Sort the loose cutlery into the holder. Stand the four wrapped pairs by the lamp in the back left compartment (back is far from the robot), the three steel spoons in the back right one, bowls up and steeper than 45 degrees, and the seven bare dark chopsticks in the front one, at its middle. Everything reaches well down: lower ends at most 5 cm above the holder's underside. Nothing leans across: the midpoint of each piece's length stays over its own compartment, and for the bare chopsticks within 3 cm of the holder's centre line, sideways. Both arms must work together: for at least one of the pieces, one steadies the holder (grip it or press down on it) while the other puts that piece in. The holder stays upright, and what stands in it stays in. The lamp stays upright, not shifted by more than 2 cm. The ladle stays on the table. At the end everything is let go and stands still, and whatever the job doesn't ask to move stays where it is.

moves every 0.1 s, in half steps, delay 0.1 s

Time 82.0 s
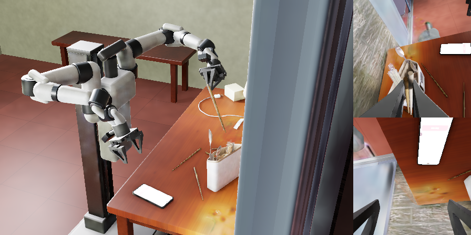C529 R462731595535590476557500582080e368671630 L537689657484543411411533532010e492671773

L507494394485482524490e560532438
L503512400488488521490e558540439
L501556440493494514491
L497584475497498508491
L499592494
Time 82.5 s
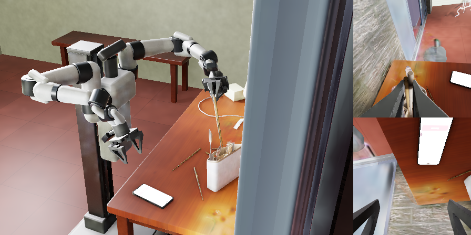C529 R462731595535590476557500582080e368671630 L540694636490532406403519517010e504678761

L502586495
L499584494
L498586495
L494566492
L495544494
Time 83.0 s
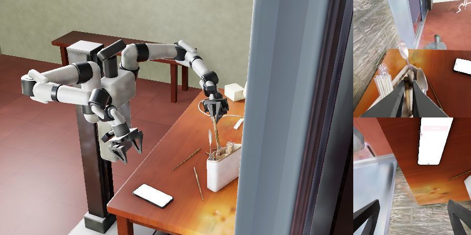C529 R462731595535590476557500582080e368671630 L540718636490533406403518516010e507687761

L500514496e506524499
L500496496e504514500
L498490495
L498492496
L498492496
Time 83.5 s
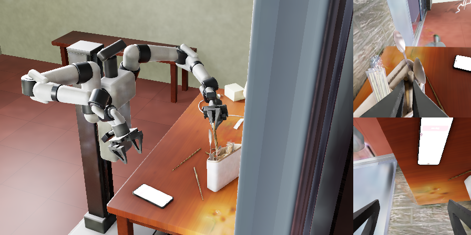C529 R462731595535590476557500582080e368671630 L540723636490532406403518517010e508691761

L498492496
L498492496
L499494498
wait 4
L502500499500500500514
L500500500500500500513
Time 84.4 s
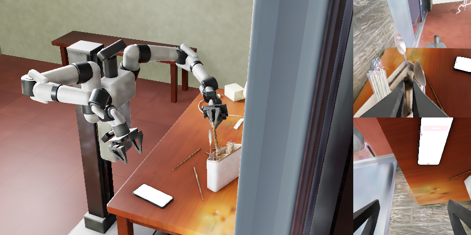C529 R462731595535590476557500582080e368671630 L540722635490531406403519516010e508691761

L500500500500500500510
hold
hold
hold
L502488510
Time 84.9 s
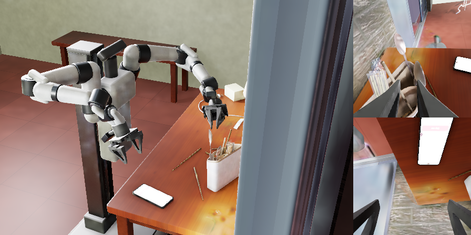C529 R462731595535590476557500582080e368671630 L540721635490531406403519516020e508691761

L503476521
L501478541513508490500
L508490560526514479500
L509516562534518469500
L505540555540522466500
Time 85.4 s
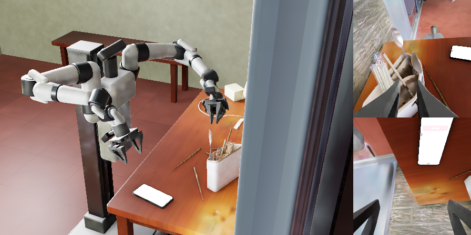C529 R462731595535590476557500582080e368671630 L541719643488542410407526525020e505686764

L500558553543524469500
L506554552542522467500
L506550552541522466500
L504548551541522466500
L504552551542522467500
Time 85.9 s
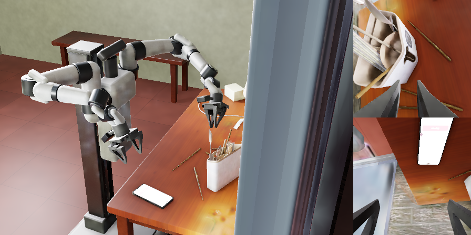C529 R462731595535590476557500582080e368671630 L542733656490575434425537554020e502680765

L504550551543522469500e495492498
L501550550543524469500e497494497
L496554548541524470500
L498556549543524469500
L499548547542524467500
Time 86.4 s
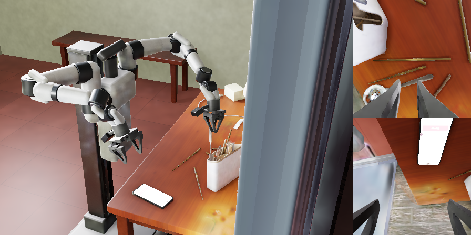C529 R462731595535590476557500582080e368671630 L544748669506594467448531580020e501677764

L501544546542524467500
L500546548542524467500
L504548547542522467500
L503548545540522468500
L509562533531516477500e515520480
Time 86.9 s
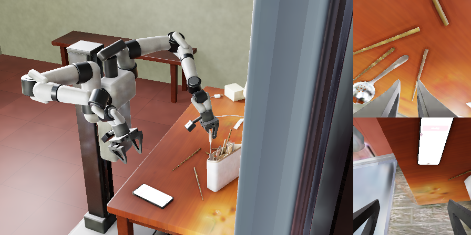C529 R462731595535590476557500582080e368671630 L545761682531595499473510596020e500675759

L513574525522512486500e524536480
L510568517511504495500
L507554515
L506522504
L504506500
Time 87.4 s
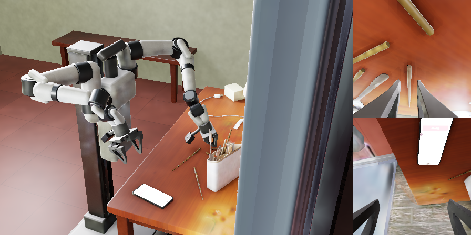C529 R462731595535590476557500582080e368671630 L547775686540591508480500598020e504680755

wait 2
L502506504
L502510504502502499500
L500512504
L498512505
L499512503
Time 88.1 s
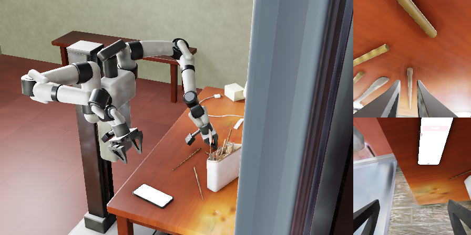C529 R462731595535590476557500582080e368671630 L548776686541591508481500598020e504681754

L499514503
L500514504
L500510504
L502510504
L501512502
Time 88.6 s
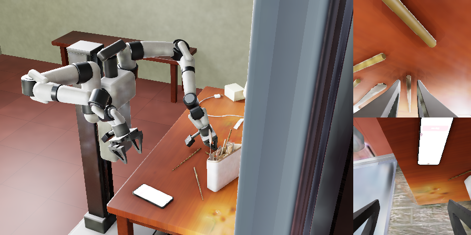C529 R462731595535590476557500582080e368671630 L547779686541591508481500598020e505682754

L499514503
L499512503
L500500500
hold
hold
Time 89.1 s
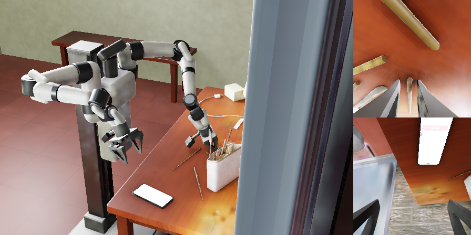C529 R462731595535590476557500582080e368671630 L548780686541591508481500598021e505683754

hold
L501500502500500500479
L501500502500500500479
L500500500500500500492
L500500500500500500495
L500500500500500500495
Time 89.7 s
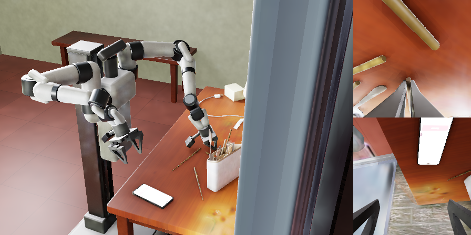C529 R462731595535590476557500582080e369670629 L548780686541591508481500598005e505683754

L500500500500500500495
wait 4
R514496511498496501500
R526490523495492502500
R560480554488484503500
R586472577485480500500
R609472593481476502500
R613474593479476503500
R622480594479476503492
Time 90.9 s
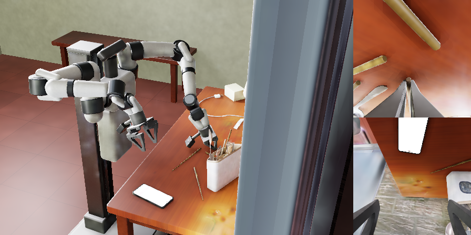C529 R480725609537588469546512588080e381667623 L548780686541591508481500598005e505683754

R620486595480478505492
R625494590479480507489
R628496582478484506493
R630504581480484505488
R630506581479486507492
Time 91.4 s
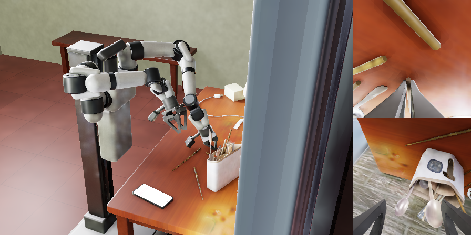C529 R512721630540582458530532590062e415662616 L548780686541591508481500598005e505683754

R632512576479488507485
R631516579479488507489
R624522573479490507485
R619522567481492507491
R582518550487492506492e580512584
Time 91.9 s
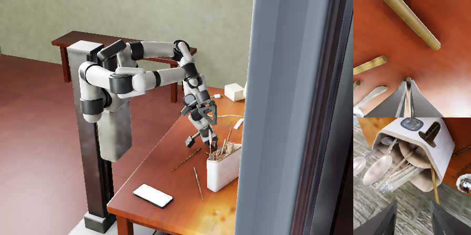C529 R545723645539575446522549584036e452667627 L548780686541591508481500598005e505683754

R552514538493494503500e547498569
R524500518494496501500
R510496507
R501498502
hold
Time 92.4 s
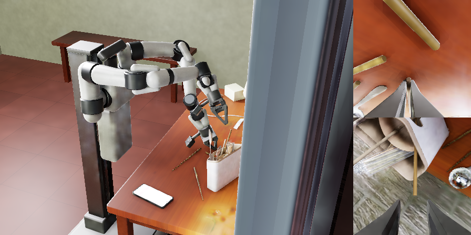C529 R554726651539573443519554582031e464669639 L548780686541591508481500598005e505683754

hold
R507510490
R512522483501502502500
R516536477502502505500
R520548476502502505500
R518542481502502504500e518520511
R514536487502502505500e515514513
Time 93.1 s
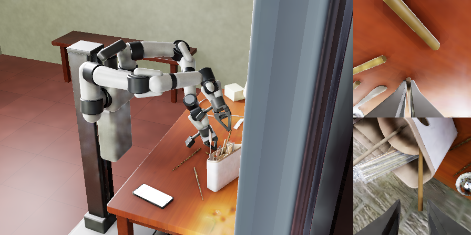C529 R558732645536573442520555581031e466673639 L548780686541591508481500598005e505683754

R507518497502500504470
R504504505502498499470
R501502506502498499486
hold
hold
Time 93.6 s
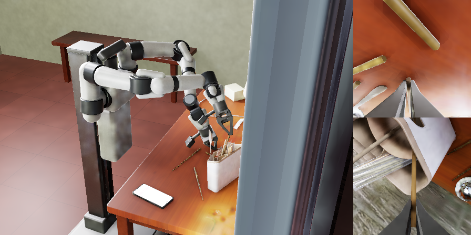C529 R559735644535574443519554582005e468674640 L548780686541591508481500598005e505683754

hold
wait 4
R507484510
R513468518
R521446532
R525432541
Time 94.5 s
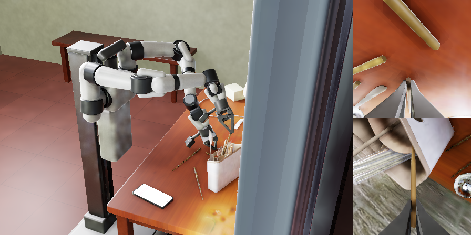C529 R561732646535574443519554582005e468674642 L548780686541591508481500598005e505683754

R508426532505500491496
R488432517512500483496
R468442484517504475496
R458454460520506471496
R449464455520506471496
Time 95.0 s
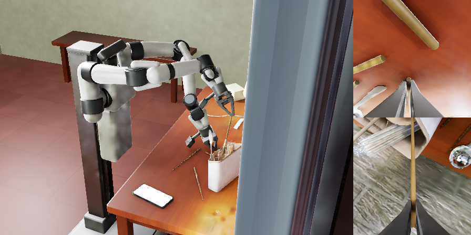C529 R560716652546573449525544586005e462666640 L548780686541591508480500598005e505683754

R447466456520506471496
R446470459520506471496
R446472459522506470496
R449486455520506471496
R450498457518504472496
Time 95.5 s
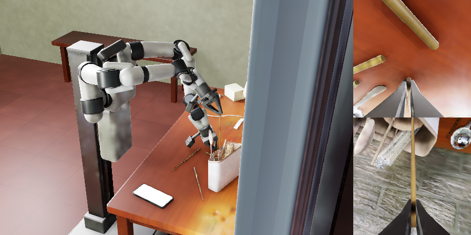C529 R547710644562568461536519591005e439661623 L548780686541591508480500598005e505683754

R472532467512502483496
R492558473507502492496
R504564485
R503556497
R505524498
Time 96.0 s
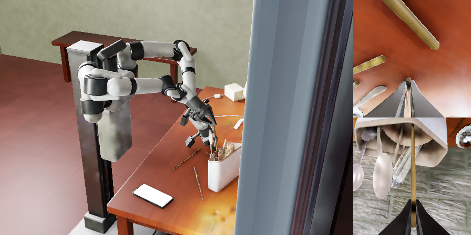C529 R542721636568564464540509591005e430664616 L548780686541591508481500598005e505683754

R503504503
R502498504
hold
R501496502
R502496504
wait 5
R500500500500500500514
R500500500500500500511
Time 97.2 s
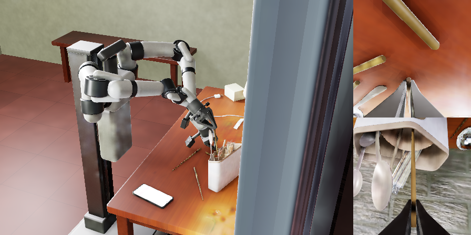C529 R542722636569564465540508591006e430665616 L548780686541591508481500598005e505683754

R500500500500500500509
hold
hold
hold
hold
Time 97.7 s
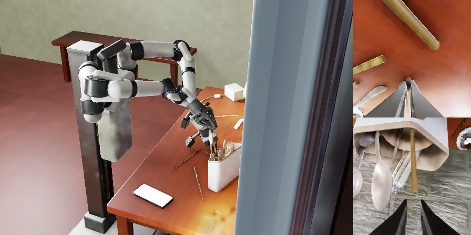C529 R542722636569563465540508591015e430665616 L548780686541591508481500598005e505683754

hold
R487492506 L497482499
R475482513 L495464498
R435472501 L482426475490494507495
R402470483 L478394462483490512495
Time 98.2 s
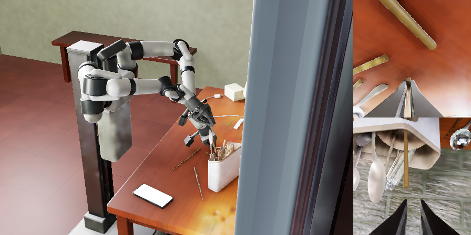C529 R539720640570563467537507593015e426664616 L545777685539592507480501598005e504681755

R381482451498506501505 L479370439471484518495
R376494429497506499505 L474372433464480527495
R371504418500504500506 L475374435461478531495e494494527
R370502420 L478374437461478531495e499500522
R372496420499504498506 L481382447461476535495
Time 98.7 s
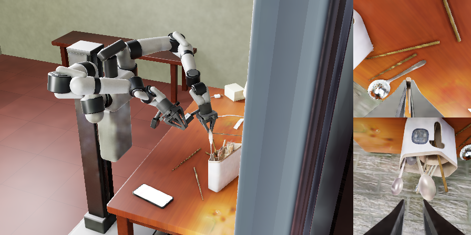C529 R509719629569564467538507592022e393664620 L539744668519597483462523590005e501675760

R371498422 L486386458462474537495
R379498427499504498505 L495384465461474535495
R387498435 L502380466459474531495
R418500454 L506390475458474532495
R447500469 L508394479458474532495e502510519
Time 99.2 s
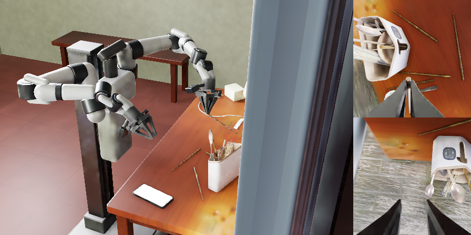C529 R479719613570563466538507592028e362677635 L535714657495587451436535568005e500674764

R475502487e483536510 L513402490458474534495e502514523
R488504492e493526499 L511410495458474534495
R499490487 L514422496460474533495
R499492492 L516430493461474531495
R497500493 L522452470463476530495
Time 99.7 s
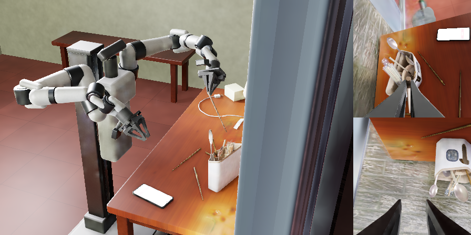C529 R475719611571562467537507592028e357684638 L536691652486559420413531539005e501677768

R496502491 L524470452466478526495
R497500493 L525504434473484523495
R498500496 L517524420478490519495
L510556445487494510495
L500578476493500503495
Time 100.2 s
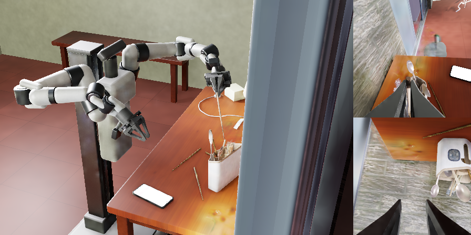C529 R475719611570562466538507592028e357684638 L542690640491535407403519517005e507685764

L502590495
L508590499
L506586499
L504586498
L502566499e505546502
